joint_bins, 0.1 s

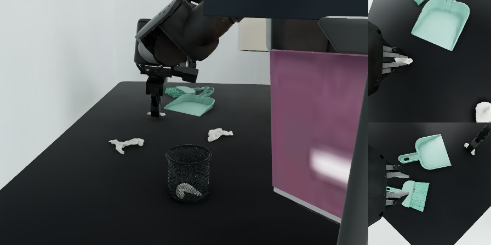R joints -71 -88 93 -122 -62 62 12, 287 -403 102, 6 6 -100, 69 -73 -1, 42. L joints -50 9 -80 -74 -53 -26 -66, 361 -111 26, 8 -21 -97, 5 98 -21, 14. Camera 162 1009 401, 9 -94 -34, -100 -10 0

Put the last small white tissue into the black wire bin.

128 128 128 128 128 128 128 100 136 137 132 111 123 143 129 0
